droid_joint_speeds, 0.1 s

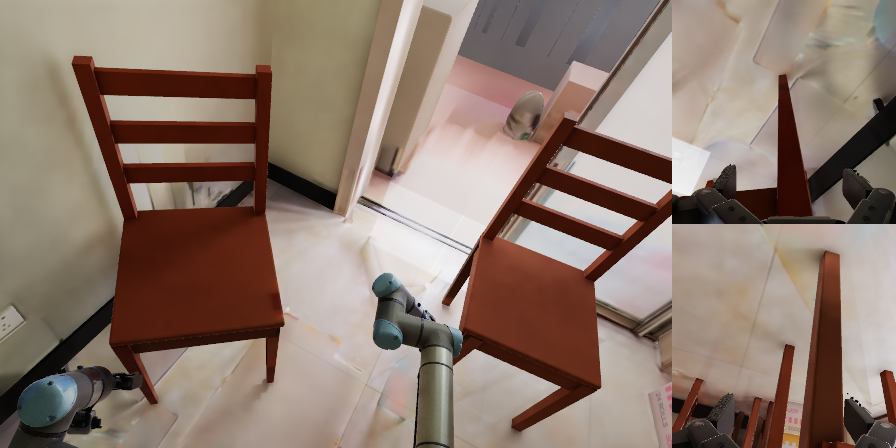R joints 74 -82 88 -91 -138 87, 496 -515 353, -26 -69 -67, 96 -22 -14, 87. L joints 72 -126 113 -105 -83 -16, 379 353 409, 47 -2 -88, 1 100 -2, 87. Camera -10 8 1447, 66 -15 -74, -5 -99 16

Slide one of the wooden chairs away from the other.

[0.03, 0.44, -0.47, 0.57, -0.40, 0.98, 0.00, 0.00, 0.00, 0.00, 0.00, 0.00, 0.00, 0.00]
